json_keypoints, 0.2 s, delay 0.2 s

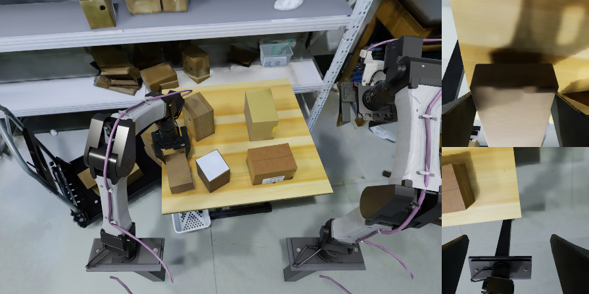R 279 -356 293, 46 1 -89, -1 -100 -1, 87. L 316 184 40, -6 -2 -100, 27 -96 0, 75. Camera -169 15 849, 55 0 -84, 0 -100 0
{"right": {"points": [224.7, -356.6, 399.3, 280.0, -302.1, 293.3, 278.8, -409.1, 291.8]}, "left": {"points": [322.3, 185.8, 159.4, 328.3, 138.4, 39.6, 303.0, 229.7, 39.7]}}

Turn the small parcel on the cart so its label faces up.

{"right": {"points": [224.6, -356.6, 399.4, 280.1, -302.1, 293.5, 278.9, -409.1, 291.9]}, "left": {"points": [325.5, 183.3, 166.2, 331.6, 144.6, 46.4, 310.9, 218.6, 46.1]}}
